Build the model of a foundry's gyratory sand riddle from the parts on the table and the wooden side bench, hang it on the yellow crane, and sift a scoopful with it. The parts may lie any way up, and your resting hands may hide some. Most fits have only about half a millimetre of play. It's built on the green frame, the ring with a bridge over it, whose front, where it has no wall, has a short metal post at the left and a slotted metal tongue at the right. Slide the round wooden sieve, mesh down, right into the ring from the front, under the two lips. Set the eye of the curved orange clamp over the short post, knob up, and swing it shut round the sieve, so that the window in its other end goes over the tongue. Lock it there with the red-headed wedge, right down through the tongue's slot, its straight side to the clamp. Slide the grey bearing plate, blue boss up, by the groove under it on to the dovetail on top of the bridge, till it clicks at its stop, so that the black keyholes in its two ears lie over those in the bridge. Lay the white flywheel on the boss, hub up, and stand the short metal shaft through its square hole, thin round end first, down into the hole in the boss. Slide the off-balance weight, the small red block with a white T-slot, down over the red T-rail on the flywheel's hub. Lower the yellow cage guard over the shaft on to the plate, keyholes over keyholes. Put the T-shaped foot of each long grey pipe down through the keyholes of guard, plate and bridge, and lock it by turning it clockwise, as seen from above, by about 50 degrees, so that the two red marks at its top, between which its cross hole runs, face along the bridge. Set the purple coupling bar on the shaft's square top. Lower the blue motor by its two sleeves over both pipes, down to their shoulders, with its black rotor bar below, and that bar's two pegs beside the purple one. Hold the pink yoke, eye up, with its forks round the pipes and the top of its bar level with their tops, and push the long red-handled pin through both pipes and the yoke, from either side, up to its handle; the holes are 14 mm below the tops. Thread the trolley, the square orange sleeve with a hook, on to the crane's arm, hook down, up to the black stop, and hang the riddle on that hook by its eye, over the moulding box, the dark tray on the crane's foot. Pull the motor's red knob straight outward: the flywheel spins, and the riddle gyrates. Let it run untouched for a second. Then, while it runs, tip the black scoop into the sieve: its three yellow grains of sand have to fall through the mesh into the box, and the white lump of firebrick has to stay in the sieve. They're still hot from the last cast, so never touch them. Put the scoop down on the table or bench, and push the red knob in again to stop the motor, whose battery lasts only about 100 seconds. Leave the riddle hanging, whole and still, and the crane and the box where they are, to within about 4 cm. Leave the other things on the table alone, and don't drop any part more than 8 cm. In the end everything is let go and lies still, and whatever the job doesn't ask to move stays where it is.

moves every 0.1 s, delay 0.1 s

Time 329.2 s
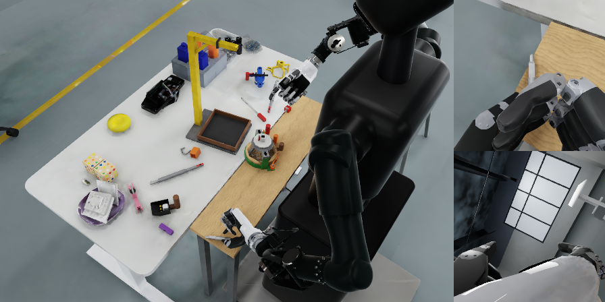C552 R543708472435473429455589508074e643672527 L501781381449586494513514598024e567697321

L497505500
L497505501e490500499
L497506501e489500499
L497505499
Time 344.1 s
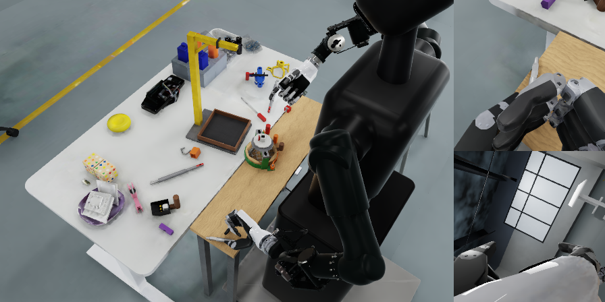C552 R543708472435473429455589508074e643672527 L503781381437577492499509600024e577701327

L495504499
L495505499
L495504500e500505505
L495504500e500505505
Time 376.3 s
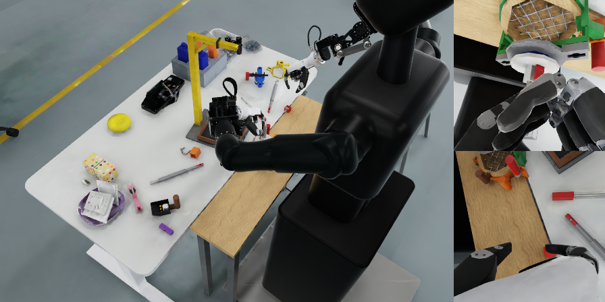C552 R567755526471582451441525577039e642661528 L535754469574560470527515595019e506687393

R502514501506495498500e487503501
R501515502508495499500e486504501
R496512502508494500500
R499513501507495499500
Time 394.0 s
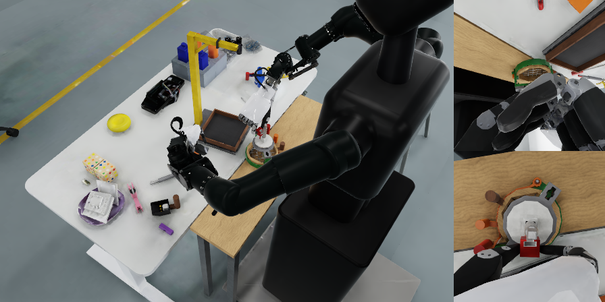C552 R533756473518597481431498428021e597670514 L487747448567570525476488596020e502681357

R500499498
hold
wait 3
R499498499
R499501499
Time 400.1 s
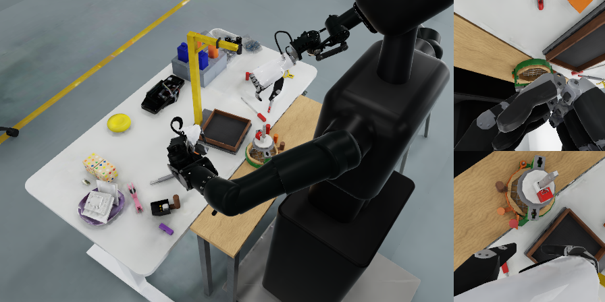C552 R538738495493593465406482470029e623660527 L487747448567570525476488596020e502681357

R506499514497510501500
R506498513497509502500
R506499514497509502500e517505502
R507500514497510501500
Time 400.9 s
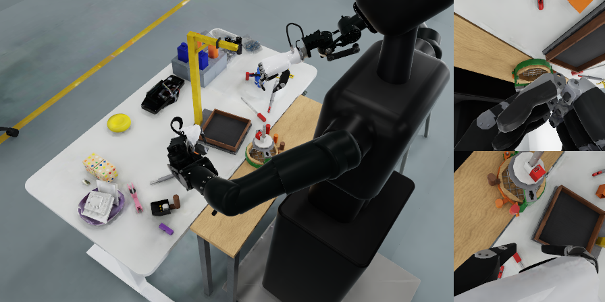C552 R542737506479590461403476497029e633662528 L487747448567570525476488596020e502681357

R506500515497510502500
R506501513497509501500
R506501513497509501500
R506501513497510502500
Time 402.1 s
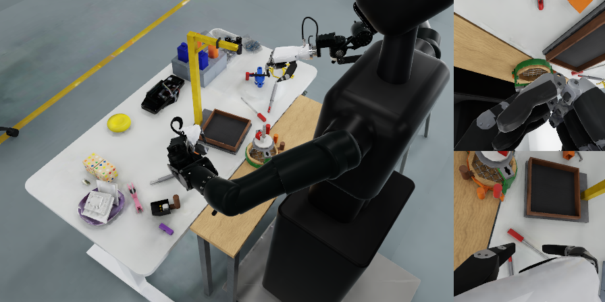C552 R547737523457583464412470537032e644665528 L487747448567570525476488596020e502681357

R506502513497510502500
R506503512497509501500
R506503512497509501500
R506503513497509502500e511510498
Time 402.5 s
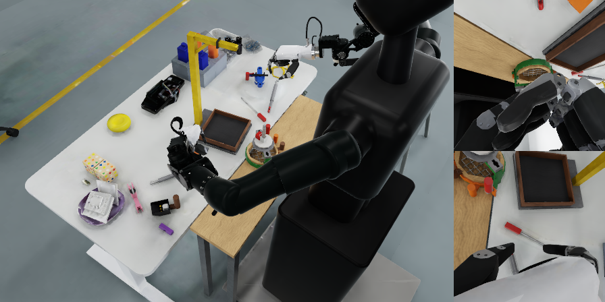C552 R549738528450580467419470550033e646667528 L487747448567570525476488596020e502681357

R507504513497509502500e512512497
R512511512497509499500
R508507513497510500500
R506504513497510502500
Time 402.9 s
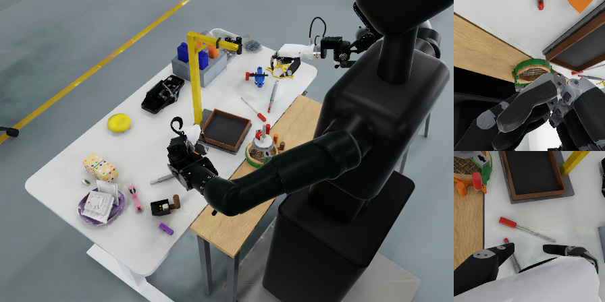C552 R551738533444578471427470561033e649670527 L487747448567570525476488596020e502681357

R506504512497509502500
R506505512497509501500e508512497
R505505512497509501500e509514496
R511513511496509499500
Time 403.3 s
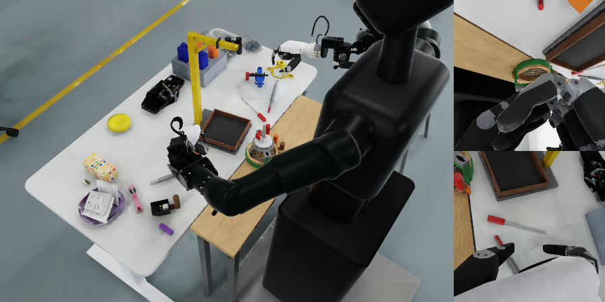C552 R552738539437574477437469571033e650672526 L487747448567570525476488596020e502681357

R509509512496509500500
R505505512497509502500
R505506512497509502500e505513496
R505506511497509501500e506515495
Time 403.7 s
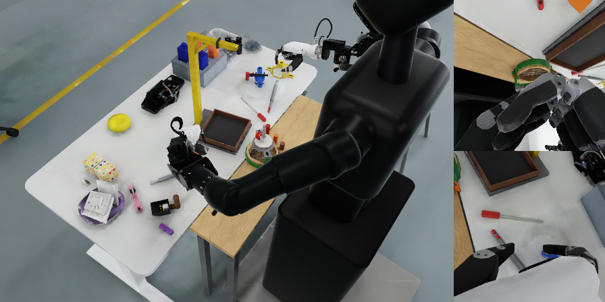C552 R554740545433572482447471580033e652676525 L487747448567570525476488596020e502681357

R510513510496509500500
R508510510496509501500
R506507512497509501500
R505506512497509501500
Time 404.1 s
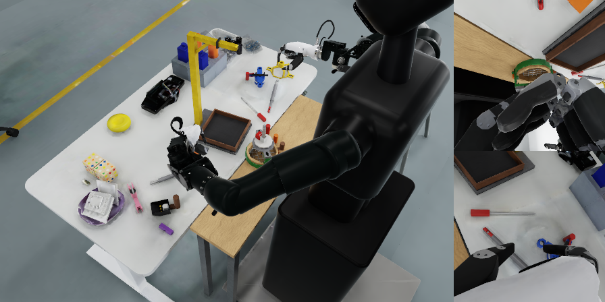C552 R557742550430570488459474587033e653680524 L487747448567570525476488596021e502681357

R505506512497509502500e504517493
R505506512497509502500e505519492
R509514503496506499500
R505510504497505500500
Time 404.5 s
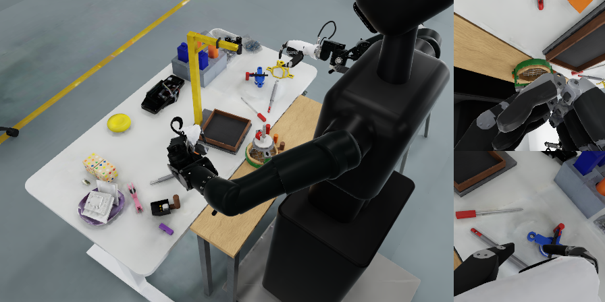C552 R558744555427568494470476592033e654685522 L487747448567570525476488596021e502681357

R504506510498508501500
R505507512497509501500e501516493
R504507511497509502500e502518491
R507513503497505500500
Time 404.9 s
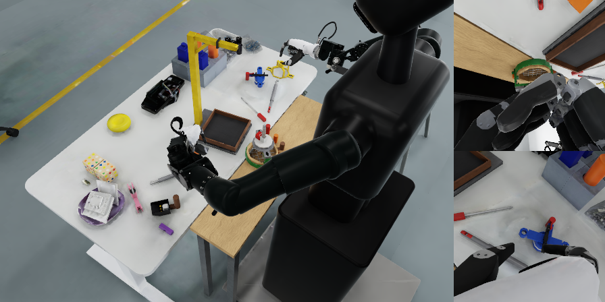C552 R559744560425566501481478596033e653689521 L487747448567570525476488596021e502681357

R504509504497505500500
R504506510497508501500
R504506512497509502500e498517491
R503506512498508502500e498519490
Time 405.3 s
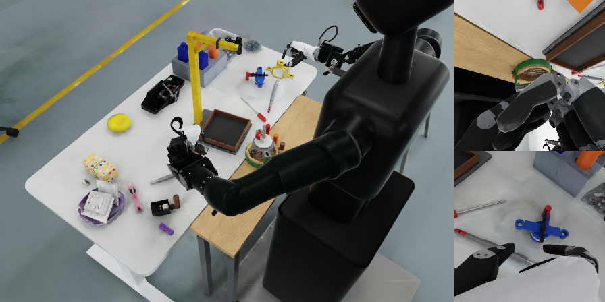C552 R561747564424565506491481598033e653692519 L487747448567570525476488596021e502681357

R506514502497505500500
R504509504497506500500
R504507510497508501500
R503506512498508502500e494510495
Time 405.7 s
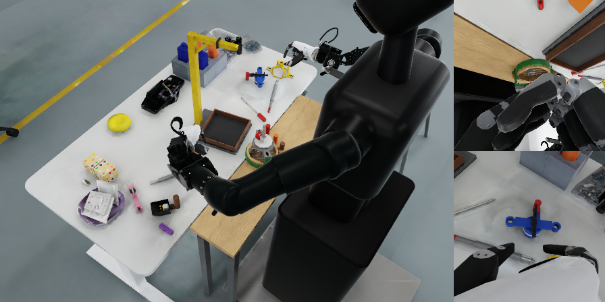C552 R563750567424564511501484599034e651696517 L487747448567570525476488596021e502681357

R502505512498508502500e491502501
R503510504497506500500
R501498512500507501500e485484512
R500495517500508503500
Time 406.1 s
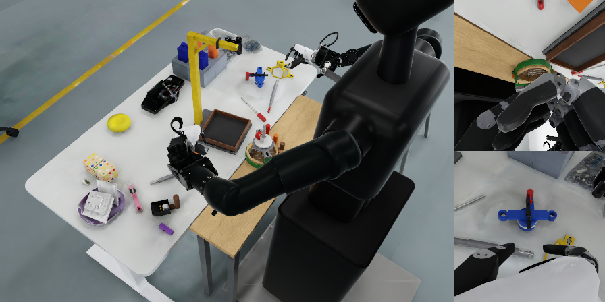C552 R565755570424564516511489599034e647695519 L487747448567570525476488596021e502681357

R502503514499508502500
R502508511498508501500
R503508507498507501500
R502506507498507501500
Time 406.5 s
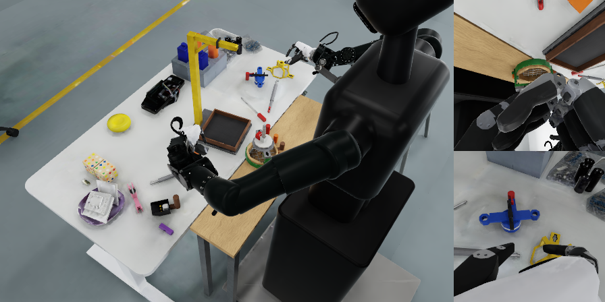C552 R566755576424561523522490597034e644696519 L487747448567570525476488596021e502681357

R503510507498507500500
R503510509498508501500
R501509508498508501500
R502509507498507501500
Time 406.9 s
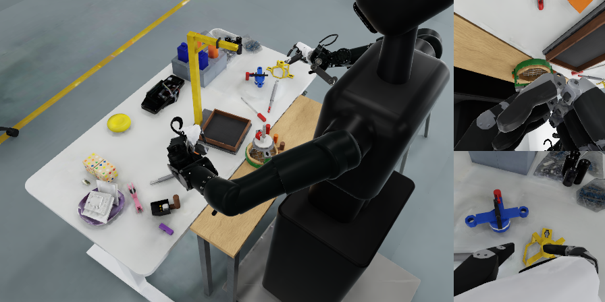C552 R568759580426561528531494595034e641699517 L487747448567570525476488596021e502681357

R500505504499505501500
R500506502499503500500
R500508503499503500500
R500507504499503500500
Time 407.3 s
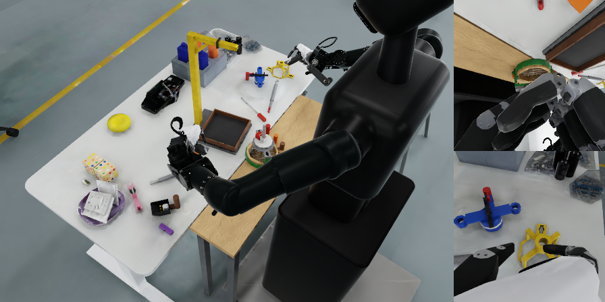C552 R568762583427561532537495593034e638701516 L487747448567570525476488596021e502681357

R499506503499503501500
R499506502499502501500
R500506502499502501500
R500505502e496510492
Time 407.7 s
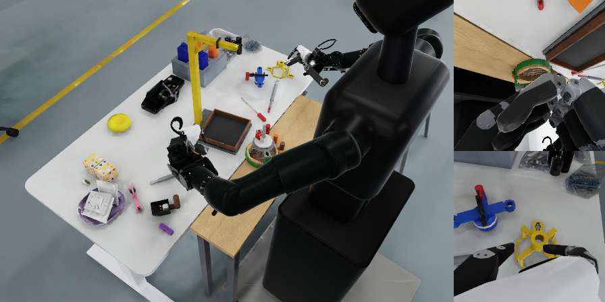C552 R569764584428561534541497591034e635703514 L487747448567570525476488596021e502681357

R499504502499502500500e496510491
R502511497498502499500
R501508499
R501506501499501501500
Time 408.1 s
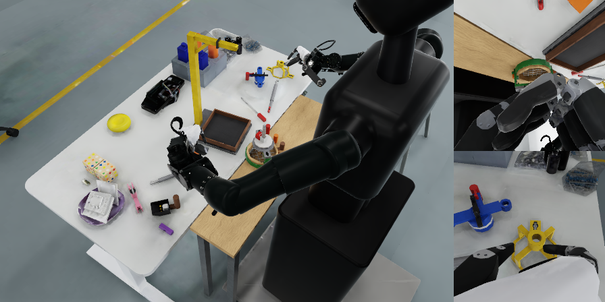C552 R569766585429560536543497590034e633706512 L487747448567570525476488596021e502681357

R501505501499502501500
R500505501
R499504502499502500500e495507492
R499503502e494508492
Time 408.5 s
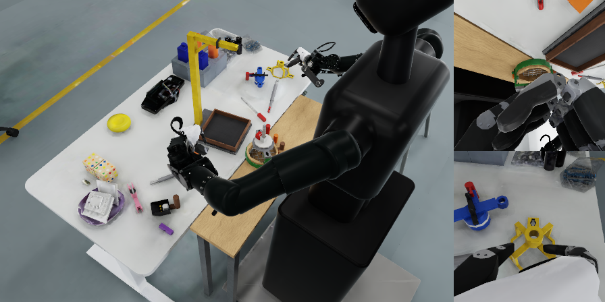C552 R569767587429560537545498589034e632707511 L487747448567570525476488596021e502681357

R500509497498501500500
R502508499
R501506500499502500500
R500503500
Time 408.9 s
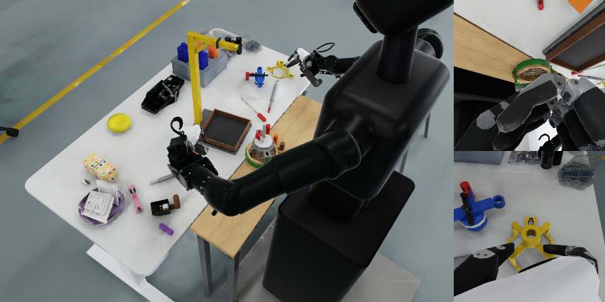C552 R570769587430561538547499588034e630709509 L487747448567570525476488596021e502681357

R498500500
hold
hold
hold
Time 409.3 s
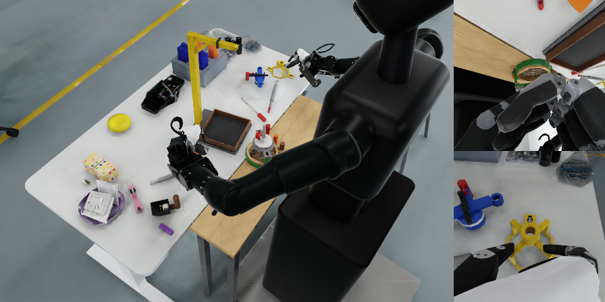C552 R570770587430561538548499588034e628709508 L487747448567570525476488596021e502681357

hold
R496502502
R492505505
R489506505
R488506504
R489507504
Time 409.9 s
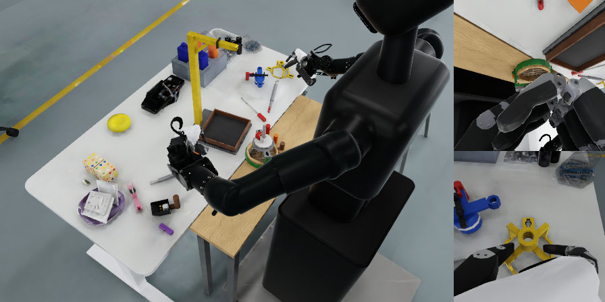C552 R567772589430561538548499588034e622708507 L487747448567570525476488596021e502681357

R489507503
R491504501
R493500499500499501463
R497499499500499501463e501501499
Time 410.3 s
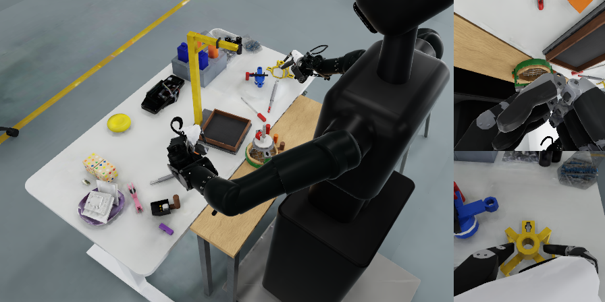C552 R564774590430560538548499588030e612706505 L487747448567570525476488596021e502681357

R500500499500500500478
R503502500499500499478
R502501500500500499478
R501490501
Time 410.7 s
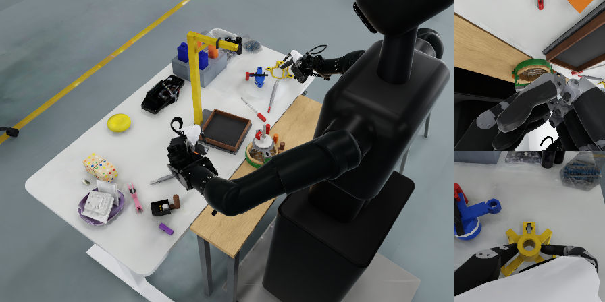C552 R564774590430560538547500588025e614706505 L487747448567570525476488596021e502681357

R501481500
R503476501
R505475503
R503484503
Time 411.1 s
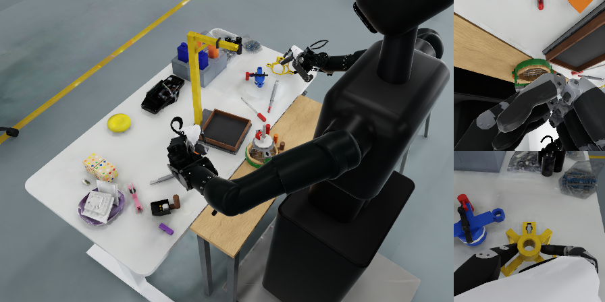C552 R563767590430561538547500588025e621707508 L487747448567570525476488596021e502681357

R502494502
hold
hold
hold
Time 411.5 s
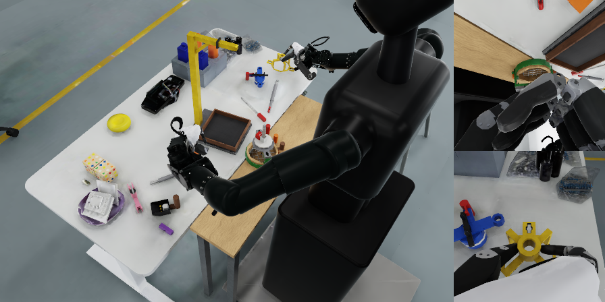C552 R564764590430560538547500588025e625706510 L487747448567570525476488596021e502681357

R505485495500492500490
R510470490500484500490
R514469487501482500490
R511475482501482499490
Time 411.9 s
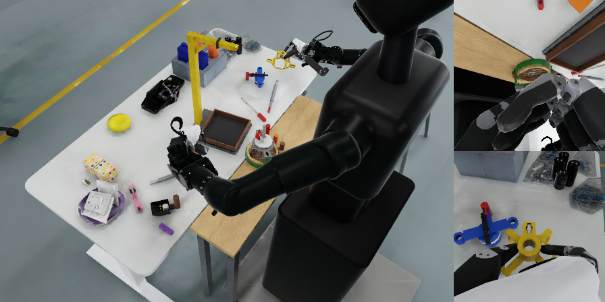C552 R564757586424560526533501594025e636704513 L487747448567570525476488596021e502681357

R505480476501482499490
R504480475501482500490
R503486480501486500490
R503491488501491499490
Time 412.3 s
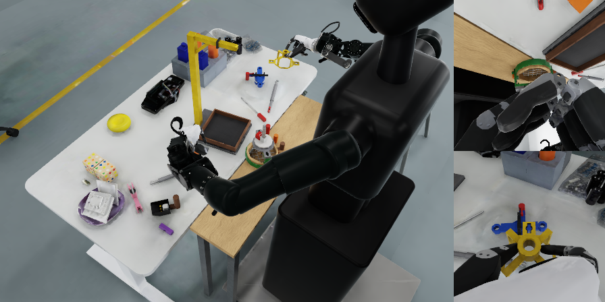C552 R565748576420559506508500600025e652699515 L487747448567570525476488596021e502681357

R501493489500492499490
R500491489500492500490
R500492490501493500490
R500493489501493500490
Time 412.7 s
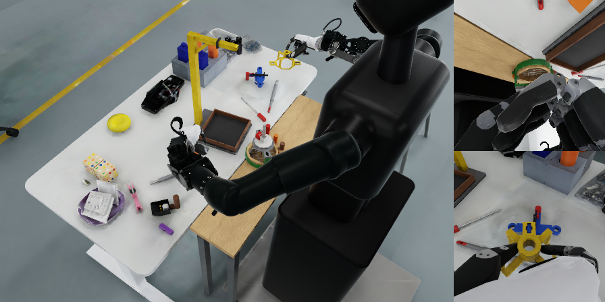C552 R565745571420560497496500600025e657696515 L487747448567570525476488596021e502681357

R499493488500493500490
R500493488500493500490
R499493488501492500490
R499494489501492500490
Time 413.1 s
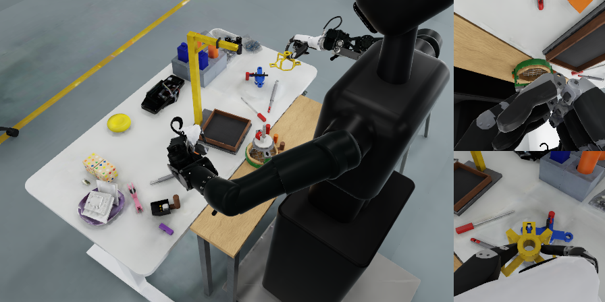C552 R564743565421560488485500599025e660693516 L487747448567570525476488596021e502681357

R499493489500493500490
R499493488500493500490e505488504
R498493488500493500490e505488504
R498491490501493500490
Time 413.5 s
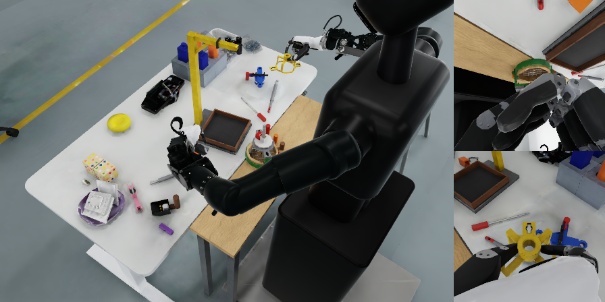C552 R563741560422559479474501597025e662690516 L487747448567570525476488596021e502681357

R497491489501492500490
R499495493501495500490
R499496493501496500490
R498495489500494500490
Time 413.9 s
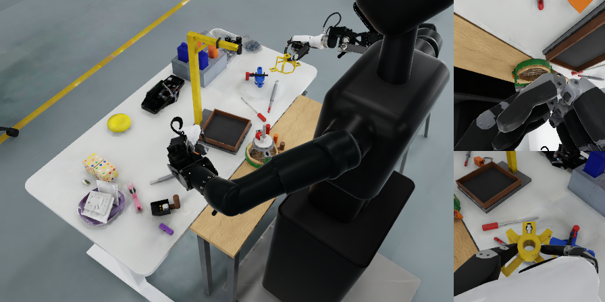C552 R562739556424560473466500594025e664687517 L487747448567570525476488596021e502681357

R497494487500492500490
R498494487500492500490
R498494487500493500490
R499496492501496500490
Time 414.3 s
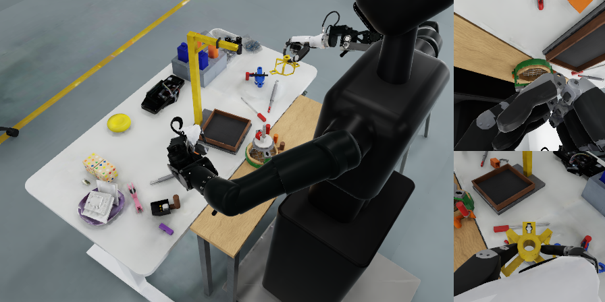C552 R561737551428559465456500590025e665685517 L487747448567570525476488596021e502681357

R498496492501495500490
R498496489500493500490
R497495487500493500490
R496494487501493500490
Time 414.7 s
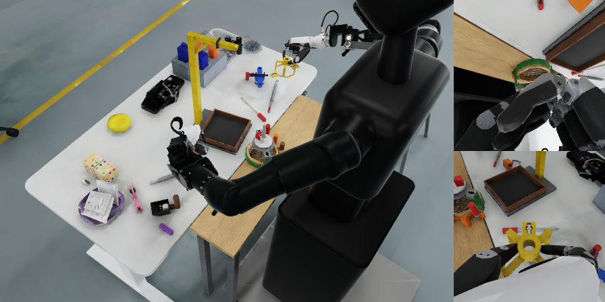C552 R561735546431559459449500586025e665684517 L487747448567570525476488596021e502681357

R496493487501492500490
R497494492500495500490
R497495492500495500490
R496495488501493500490
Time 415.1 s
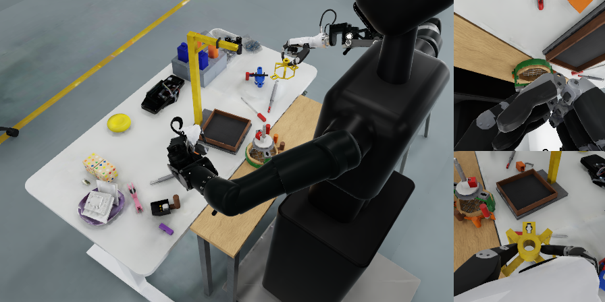C552 R560734542435560453442500581025e666683518 L487747448567570525476488596021e502681357

R496494487501493501490
R496494487501493501490
R496495487500493500490
R496495490500494500490
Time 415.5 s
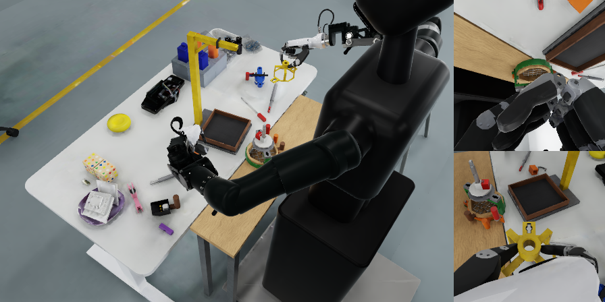C552 R558732536439559447434500575025e665682518 L487747448567570525476488596021e502681357

R496495490501494500490
R496495488501494500490
R496494487500493501490
R496495487501493501490
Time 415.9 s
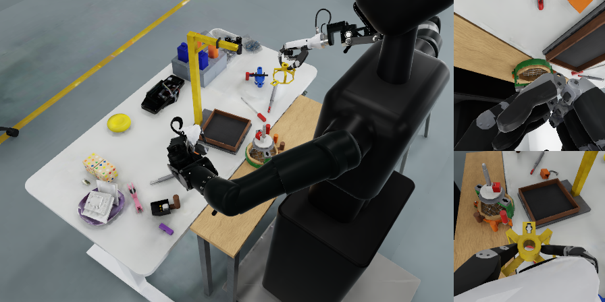C552 R557731531444559442428500569025e665681519 L487747448567570525476488596021e502681357

R496495488501493500490
R496495489500494500490
R495495489500494501490
R495496487501494500490
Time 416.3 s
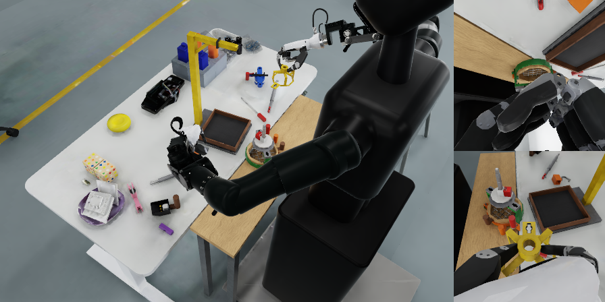C552 R556730526450559437422500562025e663681520 L487747448567570525476488596021e502681357

R495496487501493500490
R494495486500493501490
R494495487500493501490
R495496489501494500490
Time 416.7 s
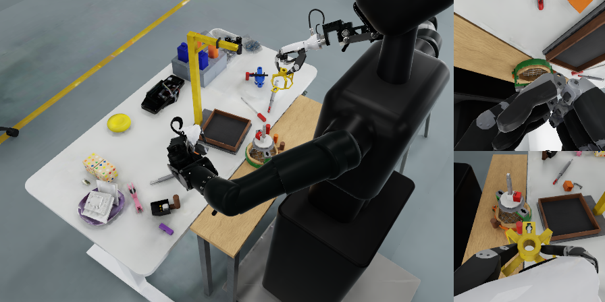C552 R555729521456559433416500554025e662682520 L487747448567570525476488596021e502681357

R495496489501494500490
R495496487500494501490
R494495486500493501490
R495496486500493500490
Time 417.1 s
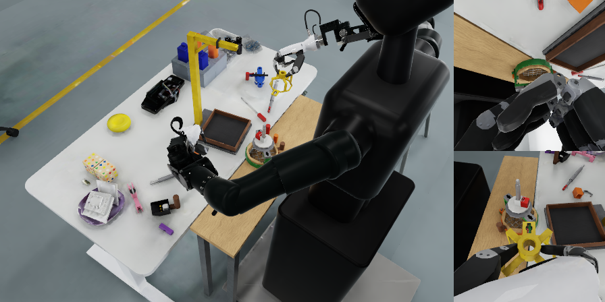C552 R553728516462560429412499547025e660682521 L487747448567570525476488596021e502681357

R494495487500493501490
R495496488501494501490
R495496488501494500490
R494496486500494500490
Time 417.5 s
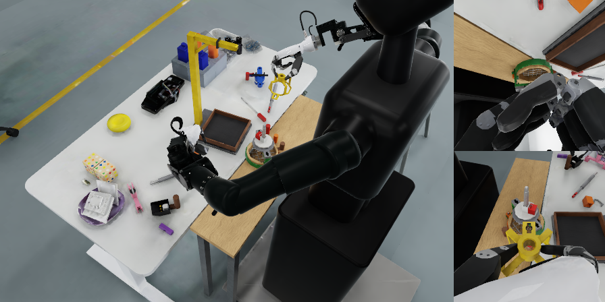C552 R552727510469560426408499539025e657683522 L487747448567570525476488596021e502681357

R493496486500493501490
R494497486500493501490
R494496486500494501490
R494496486501494501490
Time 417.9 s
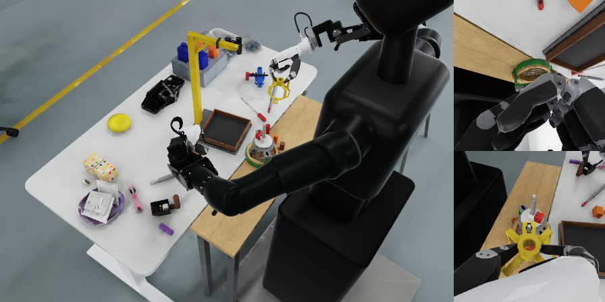C552 R550726505476559423405499530025e654684522 L487747448567570525476488596021e502681357

R494497486501493500490
R494496485500493500490
R493496486500494501490
R494497486500494501490
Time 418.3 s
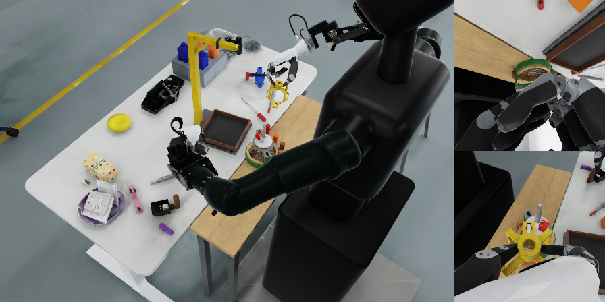C552 R548725499483560422402500521025e650685523 L487747448567570525476488596021e502681357

R494497486500493501490
R494497486501493501490
R495497490501496501490
R495497490500496500490e492507499
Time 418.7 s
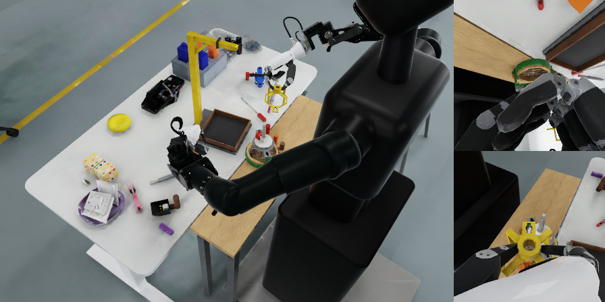C552 R547725493489560420401499513025e646686523 L487747448567570525476488596021e502681357

R495499488500495500490
R493499485500494501490
R493498485500494501490
R493497486500494501490
